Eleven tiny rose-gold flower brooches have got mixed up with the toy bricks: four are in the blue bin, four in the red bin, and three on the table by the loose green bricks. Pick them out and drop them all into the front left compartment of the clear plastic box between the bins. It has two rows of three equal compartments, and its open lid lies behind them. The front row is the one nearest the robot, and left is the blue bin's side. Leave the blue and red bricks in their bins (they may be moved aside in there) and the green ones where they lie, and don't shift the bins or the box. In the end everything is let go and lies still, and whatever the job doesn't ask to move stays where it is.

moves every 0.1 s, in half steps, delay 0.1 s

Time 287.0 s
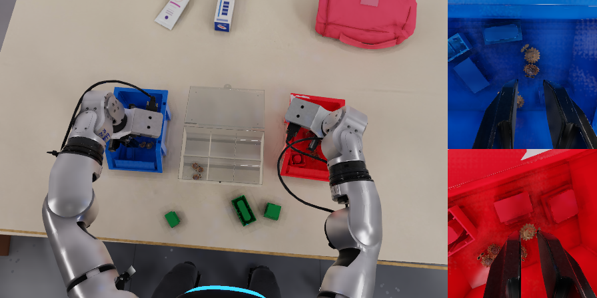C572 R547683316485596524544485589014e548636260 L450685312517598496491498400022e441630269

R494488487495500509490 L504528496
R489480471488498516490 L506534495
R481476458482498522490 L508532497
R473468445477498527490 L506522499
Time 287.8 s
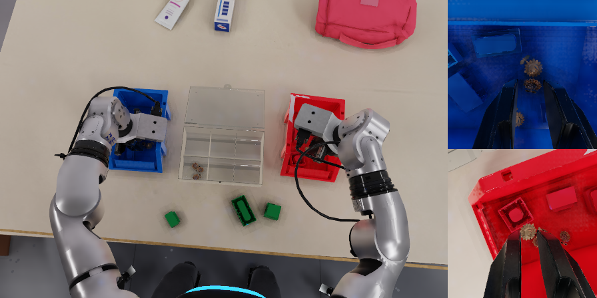C572 R543674303464593506545511589013e557633255 L451690312518598497490499400021e442633270

R427482444478508533490e520488484 L500508496498500502486
R439492459483508524490 L497508494498500502493
R433502476486510520490 L500508496498500502495
R428508490490516515490 L502506496498502500495
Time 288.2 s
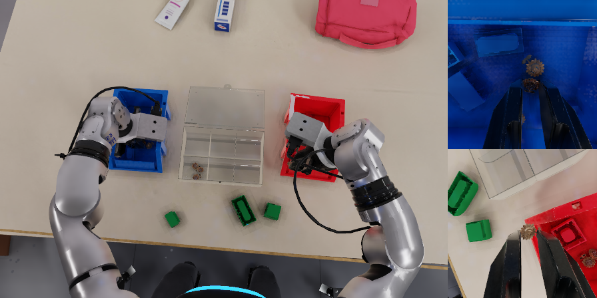C572 R532671294449586498545528585013e559632253 L451690312518598498491499400013e442633270

R423506497492518515490 L498506496498500500495
R422508505493520509490 L500506496
R423510513493520507490 L502506496
R427510514493518505490e453512528 L502506496
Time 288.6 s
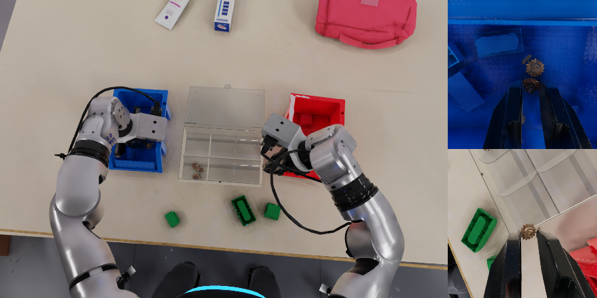C572 R518673294444583499550535579013e554636256 L451690312518598498491499400013e442633270

R432508518494520501490e449508526 L500498496
R428510518494520499490 L496492496
R427514516494520499490 L494488497
R434516518495522494490 L490476499
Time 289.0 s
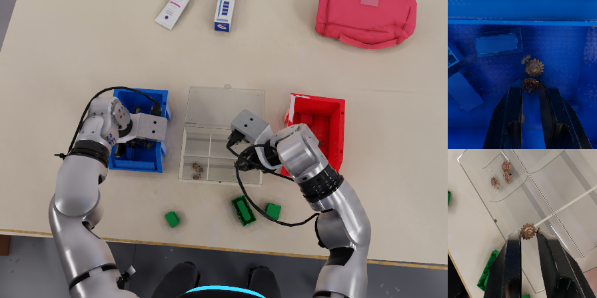C572 R504675296444583502557537573013e543638261 L451690312517598497491499400013e442632269

R435518516495522491490 L490466503
R439518515497520490490 L493460507
R469512512497516492490 L497470508
R472516505497512494490 L499480508
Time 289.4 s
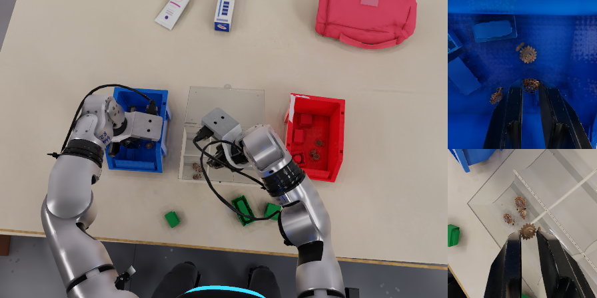C572 R491678298447585505566537566013e530640263 L449687311517599496491497400013e440631269

R474518501499510492490 L501486508
R468520498497508494490 L503488508
R476516499499508494490 L503488508
R484514502499508494490 L501490506
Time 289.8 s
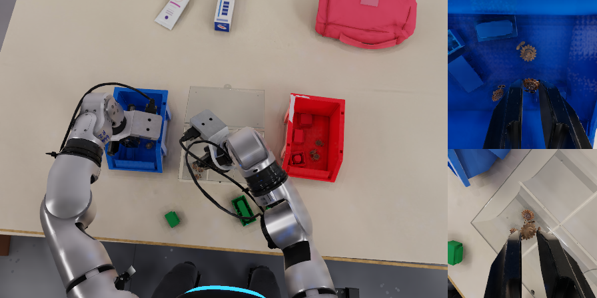C572 R486680298451587507571535561013e523641263 L449686312517599496491497400013e440630269

R486508500 L500492504
R490510499500504496490 L500496502
R488508499e494498501
R486512498500504496490e494498499
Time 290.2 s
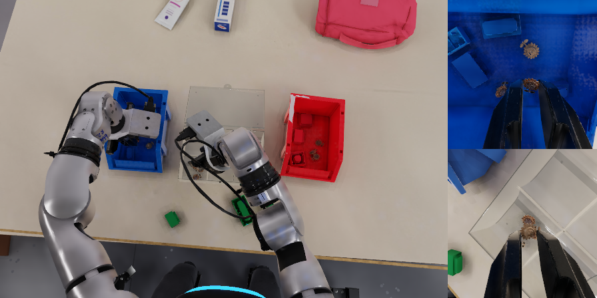C572 R485682299454588509574533558013e520641262 L449685312517599497491499400013e440630269

R477510493
R481510492500502498490
R485504496500500500514
R491502495500500500509
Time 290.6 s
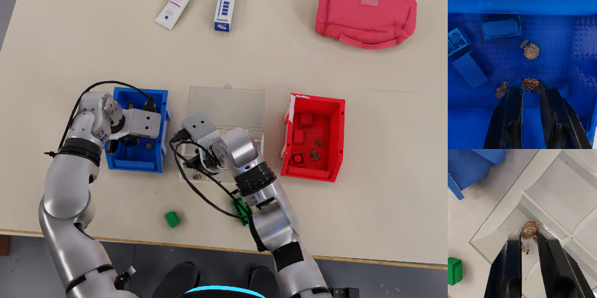C572 R483683298455589510576532557014e519640262 L449684312517598497491499400013e440630269

R496504496500500500506
R496502496
R493502495
R493502495
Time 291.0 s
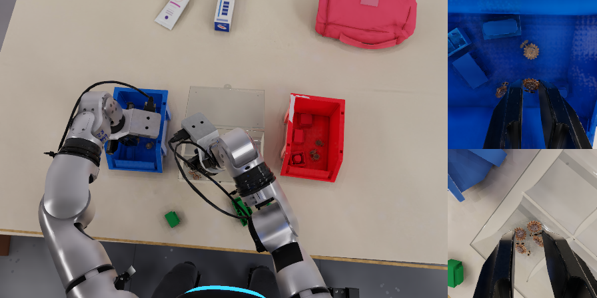C572 R482684298455589511577532556022e518641262 L449684312517598497491499400013e440630269

R498502496
hold
hold
hold
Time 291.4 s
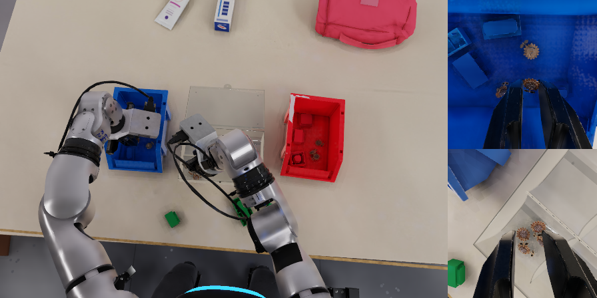C572 R482684298455589510576532557022e518641262 L449684312517598497491499400013e440629269

hold
R503482508498500500504 L504494496
R508462513496500500500 L505490493
R523450526496506500500 L512482484498498498490
R540452534496514500500 L516478480
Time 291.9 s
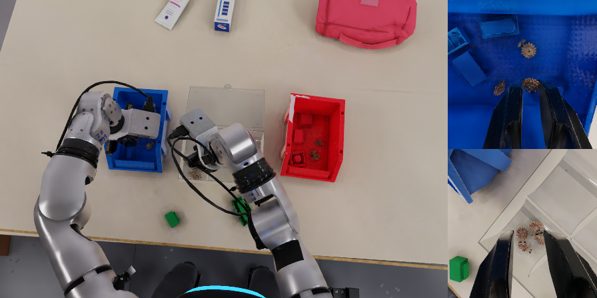C572 R483679300455589510576532556025e518637263 L449683311517598497492498400013e438628268

R542460533498516500500 L516478480498498496490
R552472534502520500500 L523478471498498496490
R561480537506524497500 L526474465497498494490
R567480543508528497500 L529470458497498494490
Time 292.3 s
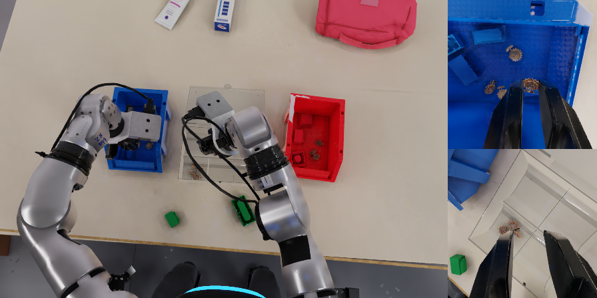C572 R491673306457589515582532548025e521629265 L451679307519598496494497400013e434625265

R544488529504518500500 L525480473
R550488529506522497500 L532484466498498496490
R560486533507526495500 L539482457498494496490
R564484535507528495500 L543480451497494494490
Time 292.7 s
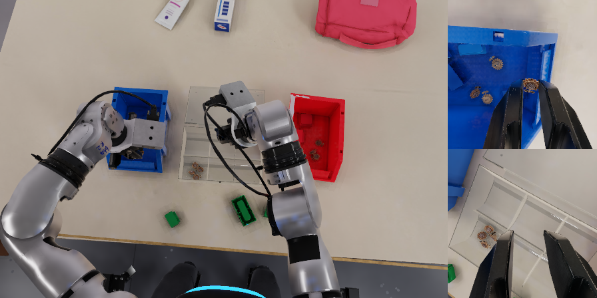C572 R500671311460589523588530537025e525628266 L455675301521598495496496400013e431622262

R568486530507530493500 L558492463499494494490
R574484530507534493500 L574504475501494494490
R563482525507530495500 L569508486502494496490
R567484522505530493500 L566516498502492496490
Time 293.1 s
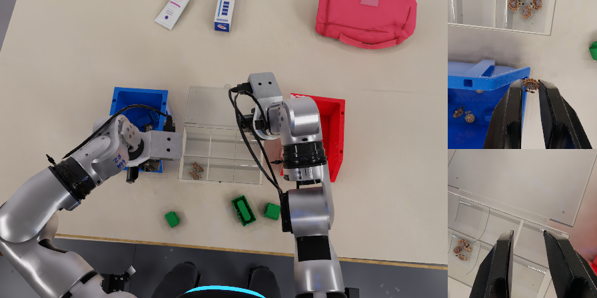C572 R512669316469589533595525521025e530628266 L465674295524597495500495400013e431621262

R571484520505532491500e530492499 L568524510504490496490
R562486517505530491500e528492497 L558524513504492498490
R556482516506530495500 L540532518504490498490
R562486513503534494500 L533538520506488497490
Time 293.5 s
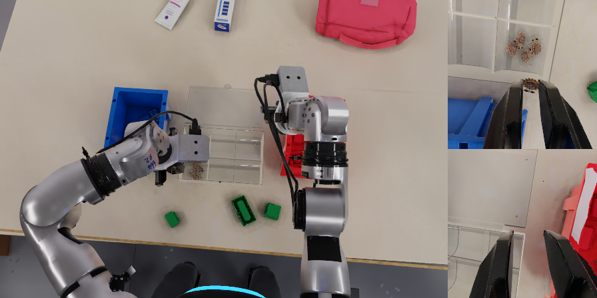C572 R524667319482590540598519504025e534627266 L477678295526597497503496400013e437624267

R553488510504528496500 L524530515504492498490
R551494506501530494500 L514522513504494500490
R561494507503536492500 L509522511504494500490
R569504506503544490500 L509518507
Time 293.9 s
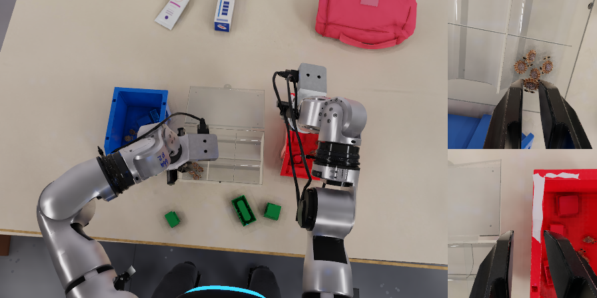C572 R534666320494590543598514486025e537628265 L480683297526597500507498400013e440628269

R567512504503546490500 L507508505
R557522502503546490500 L504502504502500498514
R546530497503544490500 L504500502500502498509
R539540487503546488500 L504500502500502498506
